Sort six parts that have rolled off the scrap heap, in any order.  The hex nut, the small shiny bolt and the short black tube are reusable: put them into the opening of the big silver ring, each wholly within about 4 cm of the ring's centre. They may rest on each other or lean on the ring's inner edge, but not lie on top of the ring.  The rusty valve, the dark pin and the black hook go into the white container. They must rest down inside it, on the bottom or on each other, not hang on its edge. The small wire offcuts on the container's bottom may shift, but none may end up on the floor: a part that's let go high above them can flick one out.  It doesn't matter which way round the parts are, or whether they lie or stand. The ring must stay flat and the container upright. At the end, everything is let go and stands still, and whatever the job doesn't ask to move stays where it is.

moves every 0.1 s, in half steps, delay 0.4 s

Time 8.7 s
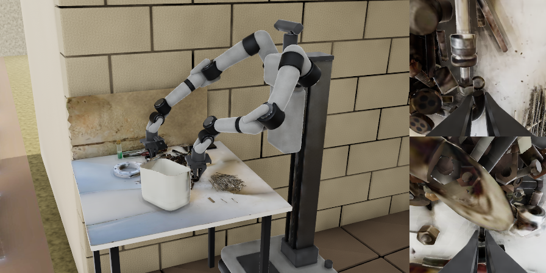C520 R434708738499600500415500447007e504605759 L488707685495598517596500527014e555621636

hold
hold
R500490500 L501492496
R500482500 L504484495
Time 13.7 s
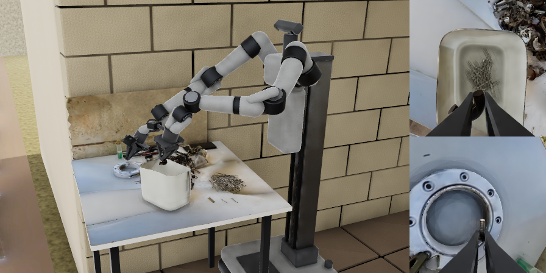C520 R409696708448584485419457539007e504609741 L456665637471593524567502574014e556604627

hold
hold
R500504500 L500518500
R499506502 L497536501
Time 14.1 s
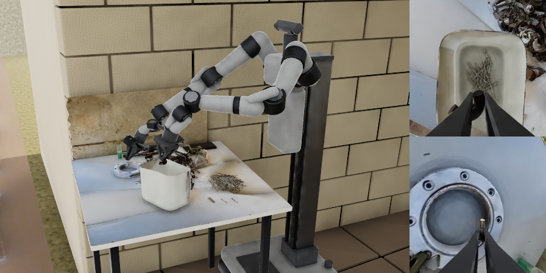C520 R409696708449585485418458539007e504610742 L456665637470593524567503574014e555605628

R499510502 L496556505
R501512498 L496564505
R503512492 L497564503
R505512491 L497562503499504502490
R503510492 L497562501
R501508492 L497562501
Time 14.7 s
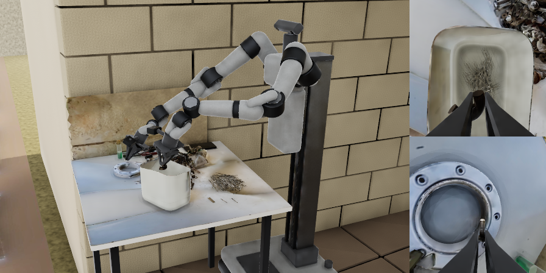C520 R409697710448584486419456540007e504611742 L456674638471593524566502575014e555608629

R501510492500498500493 L499558502
R501508485 L499552504
R503508486 L497542503
R504508489 L497538501
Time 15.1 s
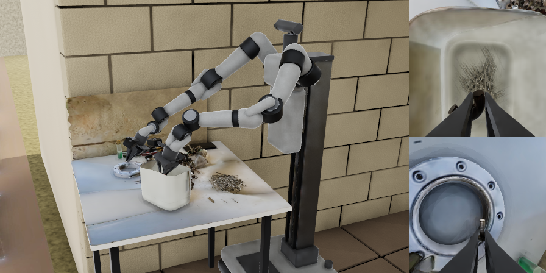C520 R409699711448584487419456540007e504612741 L455686638470592524567502574014e554614631

R501508492 L497532501
R500506489 L497528501
R502508488 L497524501
R504508489 L497522501
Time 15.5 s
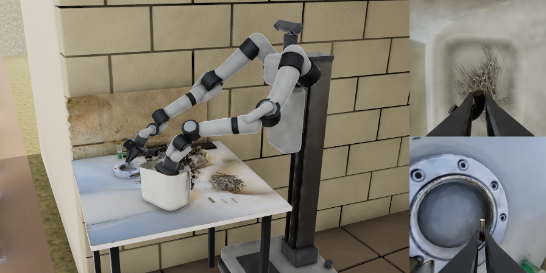C520 R409701711448584487419456539007e505615741 L456694638470592524567502574014e553618634

R503506491500500500493 L499520502
R501504492 L499518502
R499502491 L497516501
R502502490 L498510499
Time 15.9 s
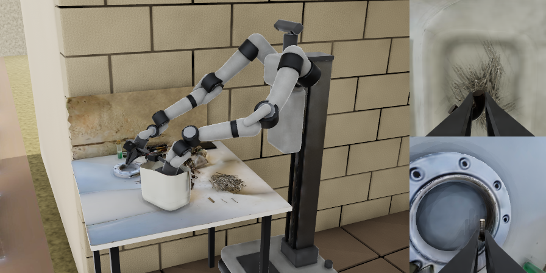C520 R409703710448584487419456539007e505617741 L455699638470592524567502574014e552620636

R501502492 L499508502
R501502492 L498510499
R501502492 L498512499
R501502492 L500512500500504500490
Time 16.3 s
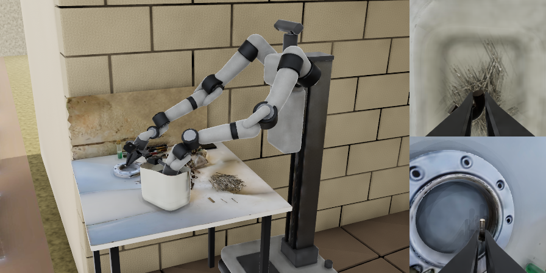C520 R409704710448584487419456539007e506619741 L455702638470592524567502574014e551621637

R499498491500498500514 L499508502500504500514
R499496491499498502509 L499504502498502499514
R501496492497500501507 L499502502498502499513
R499496496
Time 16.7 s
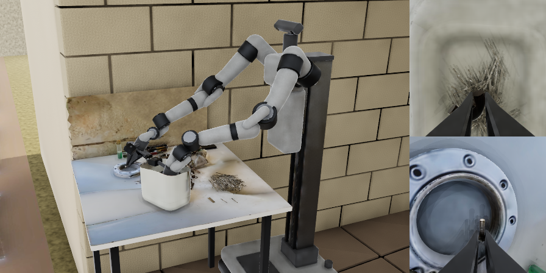C520 R409705710448584487419456539007e506620741 L455703638470592524567502574014e551622638

R496496499
R496496499
hold
hold
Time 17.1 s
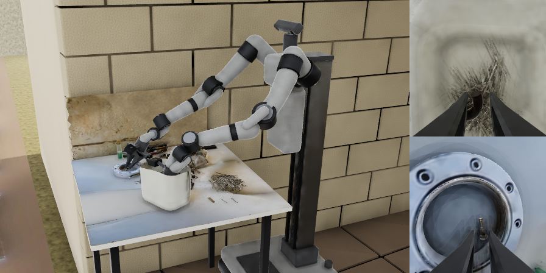C520 R410706709448584486419457540016e506621741 L455703638470592524568503574026e550622638

hold
hold
hold
R502486501503496497500 L499486502
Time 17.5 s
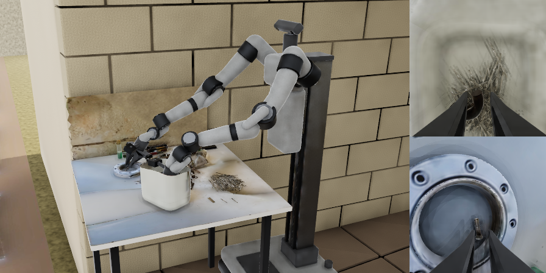C520 R409705709448584486419456539016e506619741 L455704638470592524568503573026e550622638

R502472501505492493500 L499472502
R502466511505492491500 L501450503
R504470529505496491500 L503434491
R517484542507496492500 L504426484
R520490544507494492500 L504426489
R517486542507494494500 L508428496498508499500
R518486538505494493500 L511430500496518501500
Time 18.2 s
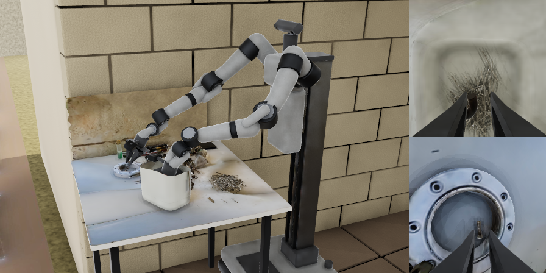C520 R411699707452587485415459533016e505614744 L454696640470592525569502573026e551619636

R519486535505494493500 L513430500491528501500
R523494536505494491500 L515430505491536501500
R525496537505494491500 L519432511489538500500
R524492534505494491500 L524432511487538502500
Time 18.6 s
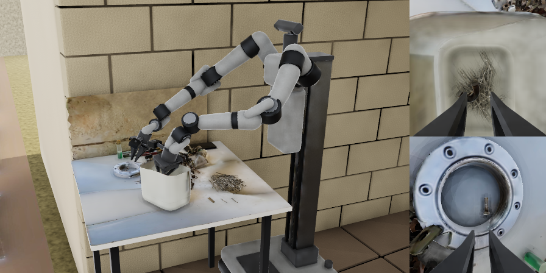C520 R416698714458590486411463527016e504609752 L455682640472592526573503569026e554612631

R524492534505494491500 L532446522489538502517
R524494534505492491500 L538456529489538502517
R526496535505492491500 L547482534487538500511
R526496533503494491500 L548496537487538500500
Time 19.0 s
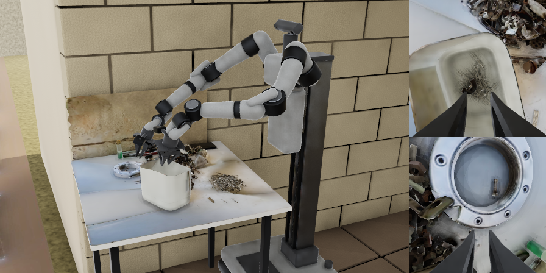C520 R422697720465593488407468521016e504605761 L459668645479594527590508544029e558603626

R525496530503494491500 L548518539489538500500
R525496530505492491500 L545530535489538502500
R525496530505492493522 L540544530489538500500
R526496529503492492522 L535550528491538501500
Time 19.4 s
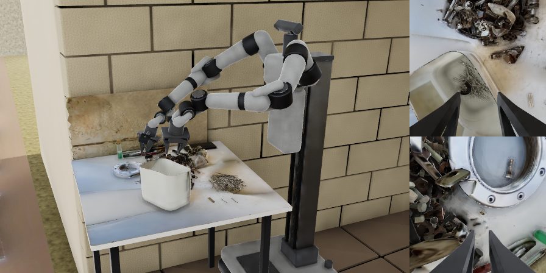C520 R427697726472595489405473515016e505602767 L467665654485596525598511516042e561598624

R526498529503492491514 L528556523491538501500
R526498529503492491500 L528564523492538499500
R526498527503492491500 L520562516492538499500
R526498529503492491500 L511552517491538501500
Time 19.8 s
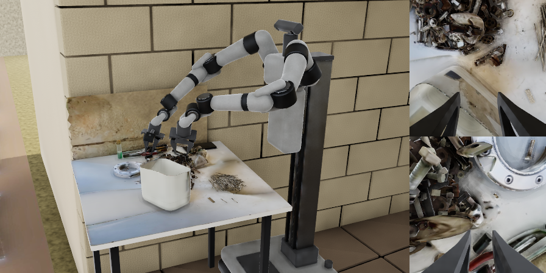C520 R433696732477597492403478508036e506598771 L474672660490597521598513488042e563599623

R523498530505492493500 L507544511491538501500
R522500527505492493500 L507538509492540499500
R522500523503492491500 L506534507492538499500
R518498520503490491500 L506530507491538501500
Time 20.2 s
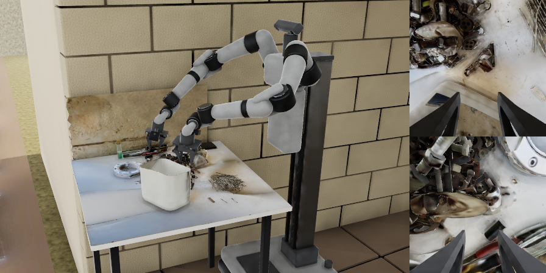C520 R438696737484599493401484502037e507596775 L477683662495599515591511461042e561602625

R515498518505490493500 L505528508492540499500
R513500517505490493500 L504526506492540499500
R507500509504494495500 L502516507496522501500
R505500510504494495500 L499510508497518501500
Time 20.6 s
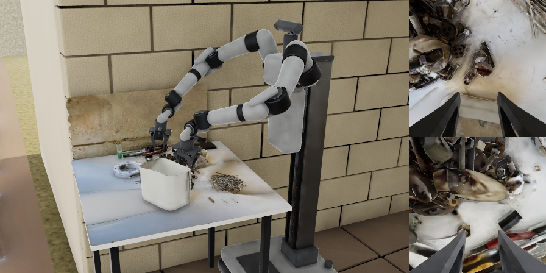C520 R443697741491599495401490497037e508593777 L478688662498600509577507436042e557604628

R506500513504494495500 L501512504497522501500
R508500514504494495500 L499514504496524501500
R502500511 L498508506497514501500
R500498511 L498506506499512502500
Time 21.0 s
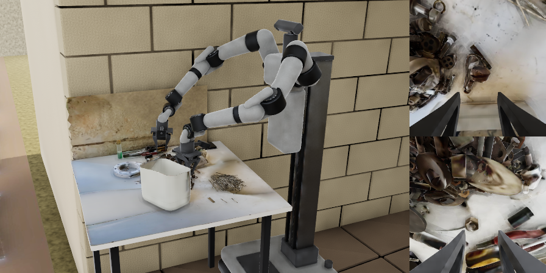C520 R445697742495600497400495492037e508592778 L479692662500600505563504423042e554606631

R502500513503496497500 L499508504499516502500
R505500517504496495500 L497510501497520501500
R504500512503496497500 L497508503497518501500
R500500511 L495502507499508502500
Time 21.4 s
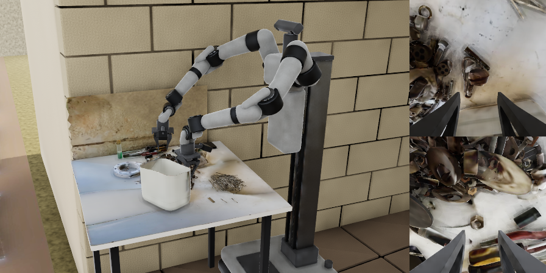C520 R446697743497600498401497490037e508592778 L479693662500600502555502416042e552606632

R499500508 L495498507
R498500506 L497498503
R498500506
R498500506
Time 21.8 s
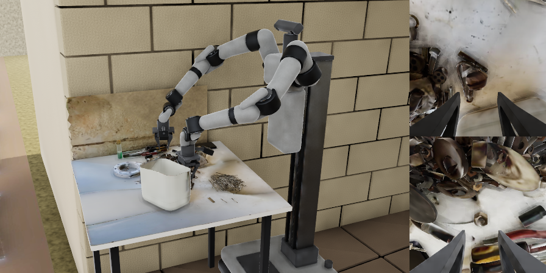C520 R447697744499600500401499488037e508592778 L479696662500600499545499411042e551607634

R498500506
R499500504
R499500504
hold
hold
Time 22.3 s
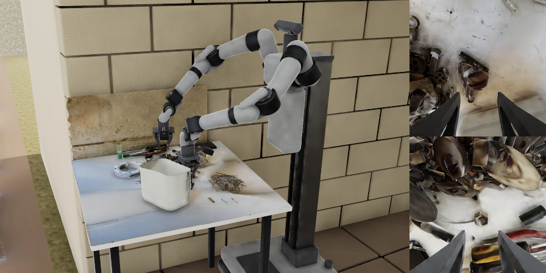C520 R447697745499600500401499487037e508591778 L479696662500600500545500411042e551607634

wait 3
R499510502500498500500 L500510500500502500500
R499522502 L500522500
R501528498498496499500 L501530496
R507532492 L504532499501504498500
R504528489 L504526501
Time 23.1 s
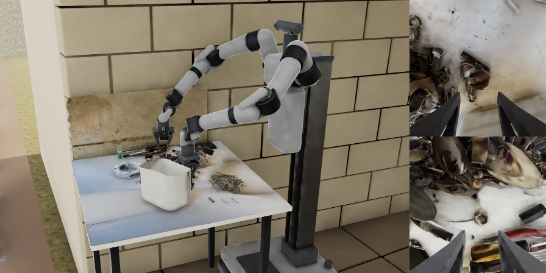C520 R447697745499600500401499487037e508592778 L479695663499600500545501411042e551607634

R502524490500498500500 L502522501
R498514489 L502514501
R498510487 L502512501
R498510489 L502512501
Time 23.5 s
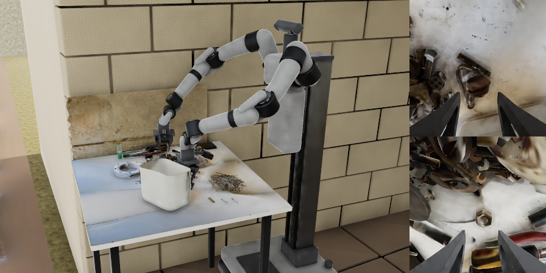C520 R448703748500600501401500485037e508594777 L478701662499600500544501410042e550610635

R499512491 L504516499
R500508489 L504510499
R498508489 L504510501
R498510489 L502510501
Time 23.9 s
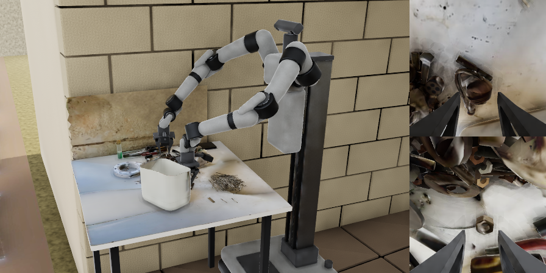C520 R448706748500600502401501485037e508597776 L478703662499600500544501410042e549611636

R500508489 L502510501
R500506489 L503508499
R498504489 L503506499
R498504489497498501463 L504506499499502497460
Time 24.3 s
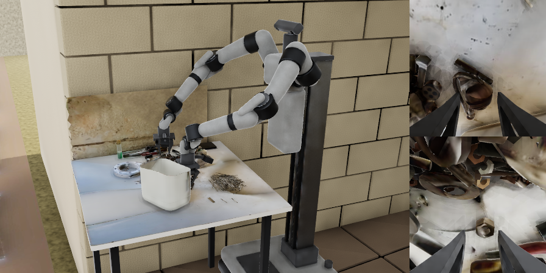C520 R447707748500600502401501485037e508597776 L478705662499600500544501410042e549612637

R500504489497498501463 L504504501499502497460
R497502490497500501477 L502502501499502497470
R499500491497500501482 L504504499501502498470
R499500491497500501482 L503502499500502500470
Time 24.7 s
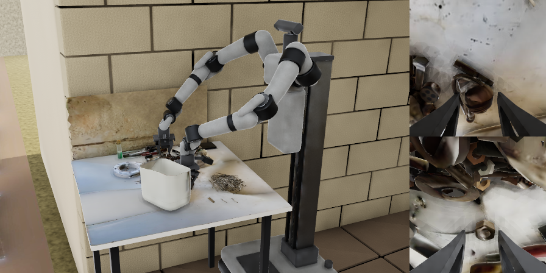C520 R448708748501600502401501485023e508598776 L478705662499600500544501410031e549612637

R499502491497500501482 L503504497
R501502492 L503504497
R500500494 L503504499
R502500494 L504502499
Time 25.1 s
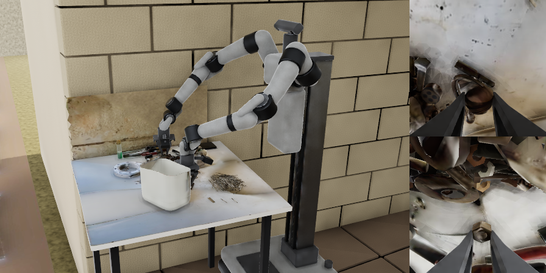C520 R447708748500600501401500484019e508598776 L478705662499600501543501410030e549613638

R501500496
hold
hold
hold
R501492498499498502490 L501492498501482498490
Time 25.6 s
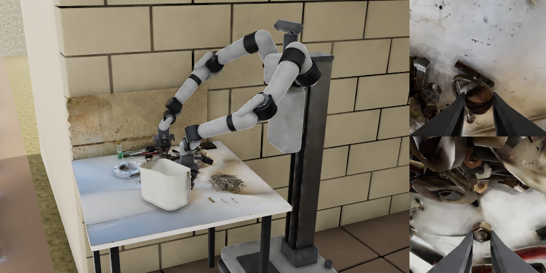C520 R447708747500600501401500485019e508598776 L478705663499600501543501410030e549613637

R501482498498496506490 L503482497503466497490
R497470497498496506490 L508462496503458497490
R489460507499500508490 L508446495503458497490
R482464498499500508490 L508434496503460497490
R480472484500498506490 L498422495503460499490
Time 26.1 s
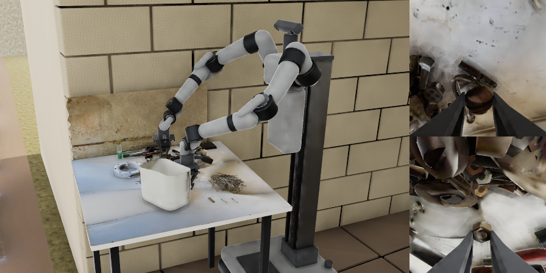C520 R448707744498600499402498482019e508597776 L478704664500600503552502415030e550612636

R476478478500498506490 L500420494503460499490
R474480471500496506490 L502422494503458499490
R473482475501496509490 L500422489501458498490
R466480477501498509490 L498422489501460496490
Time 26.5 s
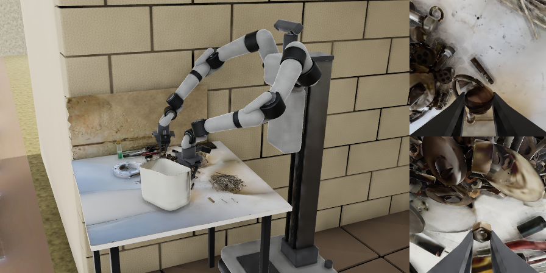C520 R445701743494600497402493481019e508594777 L480694665501600507575504434030e556607630

R467482475499498508490 L493422485503460497490
R467484473499498508490 L490422481504460499490
R471488475499498508490 L479422471504458501490
R470490472499498508490 L474424465503458499490
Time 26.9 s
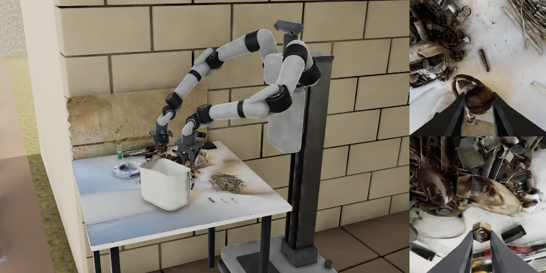C520 R441698735489599496403488478019e507594774 L481678664501600510592503461030e560600625

R470492472499496508490 L470440455503458499490
R470494470499496508490 L464450448504458499490
R472498471500496506490 L460476441505458498490
R471500468500496506490 L457496442505458498490
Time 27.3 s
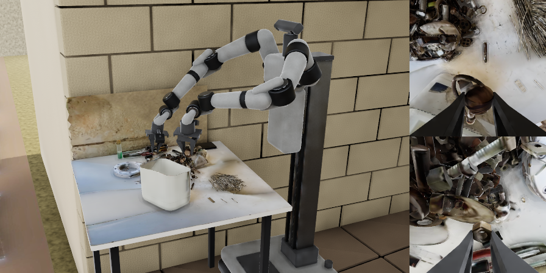C520 R435696729484599494404483476018e506595770 L477666659499599512599503488030e561595624

R473500469500496506490 L461518456505460498490
R475502470498496506490 L464532465507460498490
R475504470498498506490 L469546469507460498490
R474506471500498506490 L470550470507458498490
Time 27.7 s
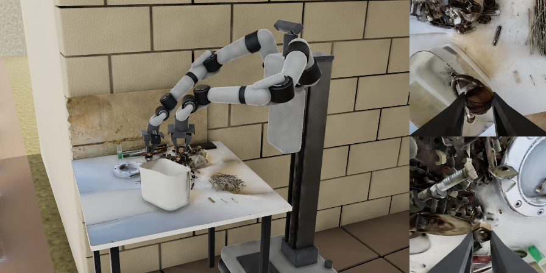C520 R430695723480598492406478474018e505597765 L471662647496599512599502515030e560594625

R475506470499496508490 L474554478507460498490
R476506468499496508490 L478560485506460500490
R475508470500496506490 L481562493506460500490
R475508470500496506490 L484560496507460498490
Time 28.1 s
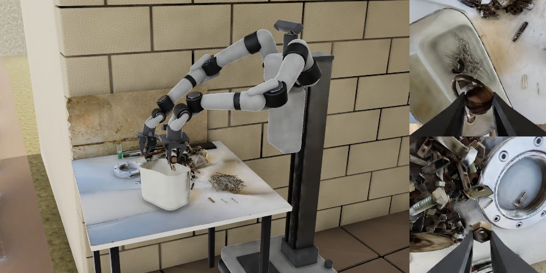C520 R425695717476597491408474472018e504600758 L465671638494599514591499543030e555600628

R477510468498496506490 L489552500507470498490
R478512466498496506490 L490546503504482499490
R481514472500496506490 L492536504502492501490
R489516472501496504490 L494530504
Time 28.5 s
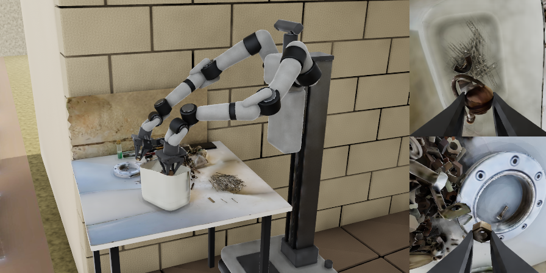C520 R420696710471595488410469470018e504604750 L462683634490598515575497566030e551608633

R494518476499496504490 L494524504
R493518485499496504490 L492520505
R493514485499496504490 L492516504
R495512485501496504490 L492514505
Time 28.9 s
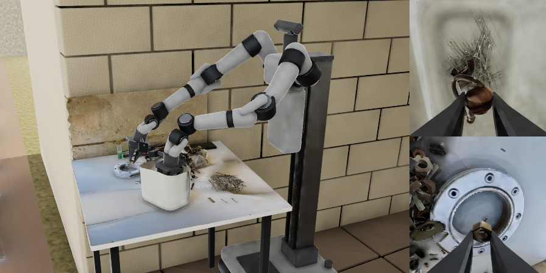C520 R414697702465592485413462468018e504609742 L462693634490598516569495572030e548613636

R500508487 L492506504
R503510492499496502490 L492504504
R500510500 L490504503
R501512504499498504490 L492506504
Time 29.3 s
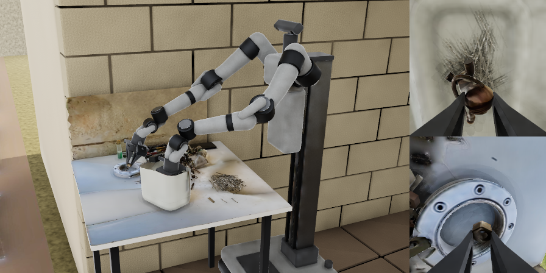C520 R412699700462591484415459467019e505614742 L462697634490598516569495572030e548615638

R501508503 L494502504
R499506502 L492502504
R497508503501498503490 L491502501
R499512502501496504490 L492504504
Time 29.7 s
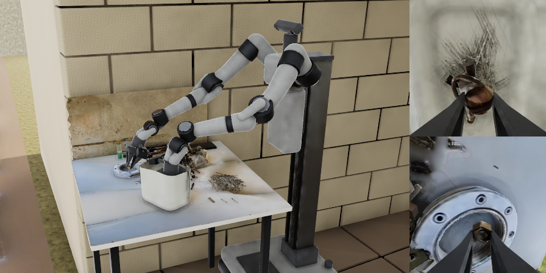C520 R413702699461590482417457466019e505618742 L462699634490598516569495572030e547616639

R504512495 L494504504
R501504498499498502514 L492500504501500503514
R497496501499500502509 L493496502501500503514
R497496501501500503508 L493494502501500503513
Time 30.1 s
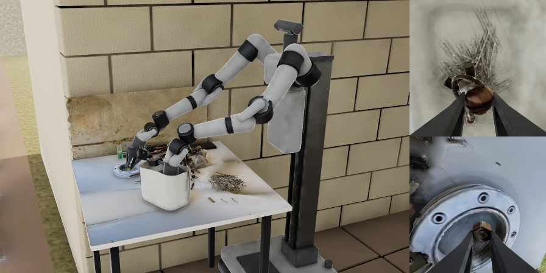C520 R412704700460590482418456465019e506619742 L462701634490598516569495572030e547617640

R497496503 L493494502
R495496509 L493494502
R495496507 L493494502
R496498505 L495496502
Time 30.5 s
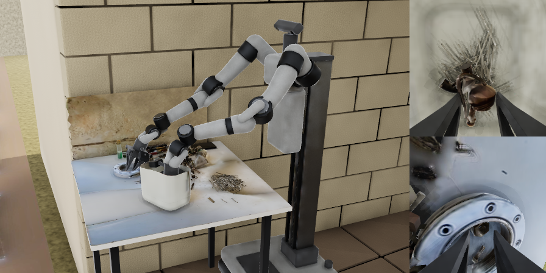C520 R413705698459589480418455464027e506620742 L462702634490598516569495572042e547617640

L496496501
hold
hold
hold
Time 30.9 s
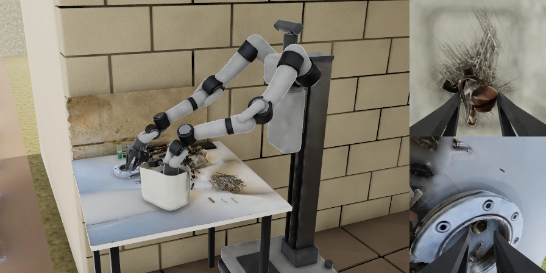C520 R412704699458589481419454464027e506620742 L461701635489598516569495572042e547617640

hold
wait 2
R500486500503498497500 L502486501
R502472501507496494500 L500472500
R504466512508496495500 L499446502
